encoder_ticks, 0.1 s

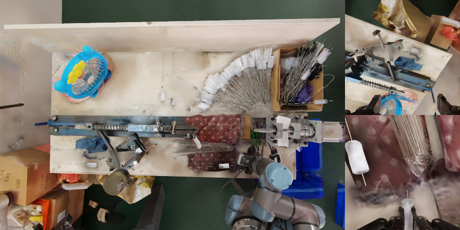R joints 54 -114 159 -136 -88 90, 248 -309 18, 2 2 -100, 81 -58 0, 12. L joints 72 -126 112 -102 -82 -16, 372 356 416, 45 -1 -89, 0 100 -1, 87. Camera 533 -90 965, 1 4 -100, -34 -94 -5
2664,756,3862,499,1049,3074,12,2863,618,3326,892,1110,1862,87

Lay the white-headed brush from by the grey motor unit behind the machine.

2642,727,3861,529,1049,3052,0,2863,618,3326,892,1110,1862,87
